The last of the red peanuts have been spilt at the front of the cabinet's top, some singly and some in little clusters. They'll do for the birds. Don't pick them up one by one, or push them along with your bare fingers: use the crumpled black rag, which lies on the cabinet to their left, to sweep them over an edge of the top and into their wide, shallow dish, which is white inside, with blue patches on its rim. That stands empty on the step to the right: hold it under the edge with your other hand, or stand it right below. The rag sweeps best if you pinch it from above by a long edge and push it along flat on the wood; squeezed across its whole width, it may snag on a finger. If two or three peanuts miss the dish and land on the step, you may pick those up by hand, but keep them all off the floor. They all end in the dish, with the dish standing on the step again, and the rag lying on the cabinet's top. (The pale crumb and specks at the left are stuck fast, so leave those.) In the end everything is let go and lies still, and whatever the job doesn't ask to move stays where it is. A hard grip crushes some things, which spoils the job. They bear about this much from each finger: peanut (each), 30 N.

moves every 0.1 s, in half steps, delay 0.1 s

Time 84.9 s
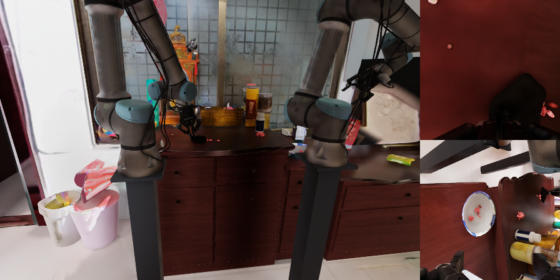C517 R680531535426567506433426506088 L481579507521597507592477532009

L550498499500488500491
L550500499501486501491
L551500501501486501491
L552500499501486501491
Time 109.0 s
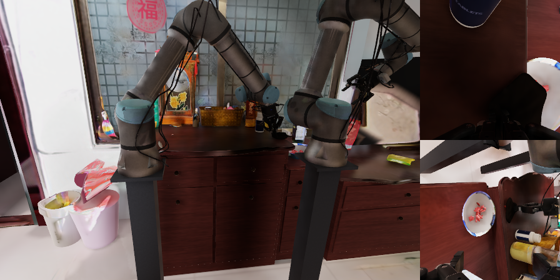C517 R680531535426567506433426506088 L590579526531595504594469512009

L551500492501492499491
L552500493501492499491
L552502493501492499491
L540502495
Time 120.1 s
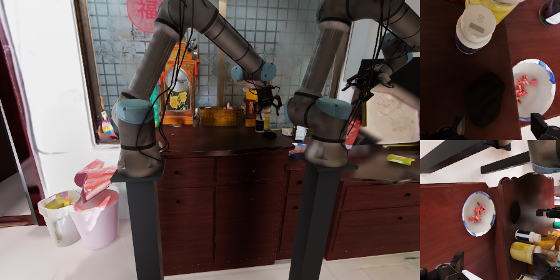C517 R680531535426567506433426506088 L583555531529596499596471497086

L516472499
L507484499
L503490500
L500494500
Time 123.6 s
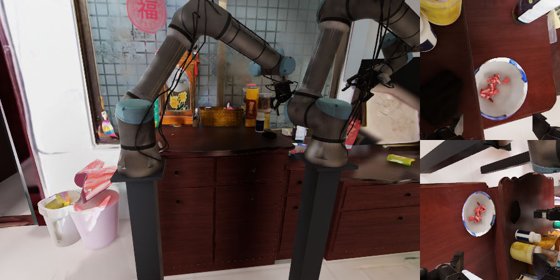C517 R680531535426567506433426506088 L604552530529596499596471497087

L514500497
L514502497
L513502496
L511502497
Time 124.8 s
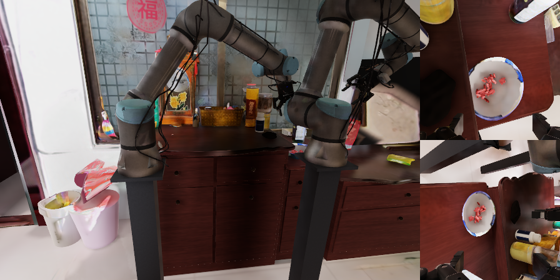C517 R680531535426567506433426506088 L607552529529596499596471497087

L509500497
L506500497
L504500499
L503500497
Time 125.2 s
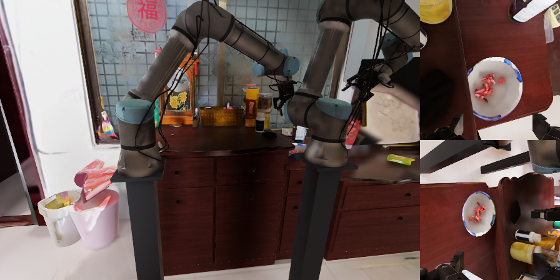C517 R680531535426567506433426506088 L608552529529596499596471497087

hold
hold
hold
hold
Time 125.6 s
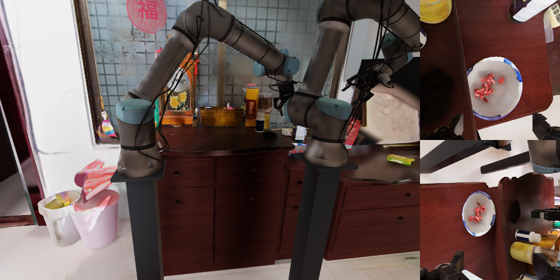C517 R680531535426567506433426506088 L608552529529596499596471497087

hold
hold
hold
hold
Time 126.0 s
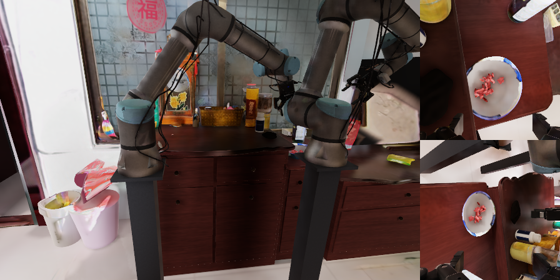C517 R680531535426567506433426506088 L608552529529596499596471497087

hold
hold
hold
hold
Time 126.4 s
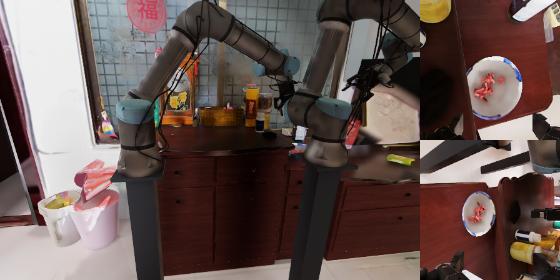C517 R680531535426567506433426506088 L608552529529596499596471497087

done
